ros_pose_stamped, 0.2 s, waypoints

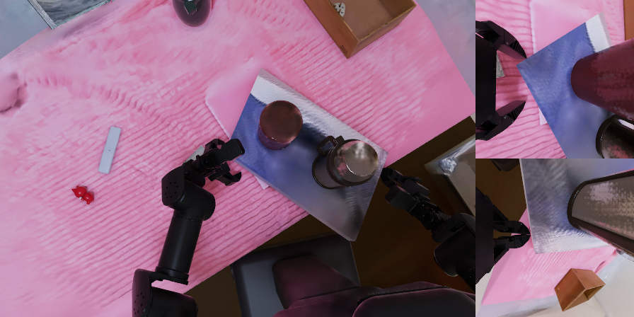R 287 -299 39, 64 13 -76, 64 -62 44, 0. L 424 156 6, 14 -47 -87, -96 -28 0, 94. Camera 282 170 1183, 12 -3 -99, -20 -98 0
right_pose: {position: {x: 0.2871, y: -0.2989, z: 0.0386}, orientation: {x: 0.836, y: 0.423, z: 0.337, w: 0.094}}
right_gripper: {position: 0.0000}
left_pose: {position: {x: 0.4240, y: 0.1561, z: 0.0056}, orientation: {x: 0.774, y: -0.581, z: 0.201, w: 0.151}}
left_gripper: {position: 0.0944}

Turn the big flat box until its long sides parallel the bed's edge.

right_pose: {position: {x: 0.2840, y: -0.2994, z: 0.0360}, orientation: {x: 0.838, y: 0.423, z: 0.332, w: 0.094}}
left_pose: {position: {x: 0.4240, y: 0.1561, z: 0.0055}, orientation: {x: 0.774, y: -0.582, z: 0.201, w: 0.152}}
